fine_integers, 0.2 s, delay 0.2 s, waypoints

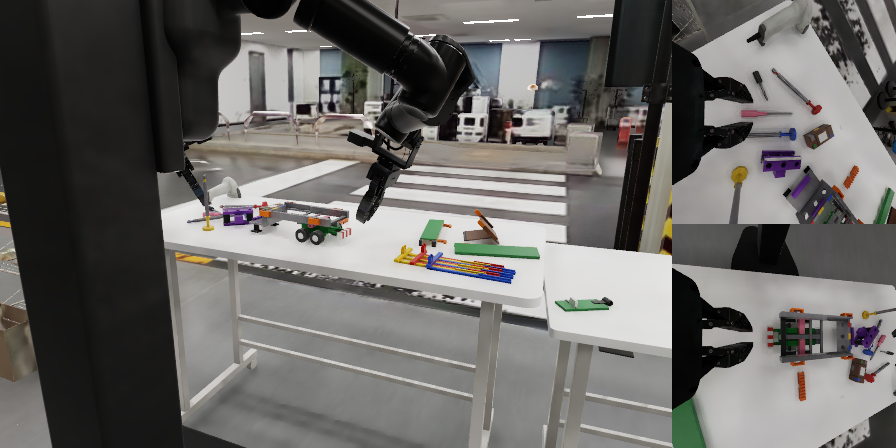R 447 -219 85, 5 41 -91, 99 -13 0, 20. L 530 370 59, 33 -32 -89, -70 -71 -1, 37. Camera -728 -628 412, 89 37 -27, 39 -92 0
44651,-21873,8491,-21256,-18611,-4568,1964,52975,37008,5882,26776,-11068,6484,3654

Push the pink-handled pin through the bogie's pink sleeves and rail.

44646,-21897,8476,-21368,-18596,-4561,1975,53521,36010,2189,26715,-11096,6399,3758
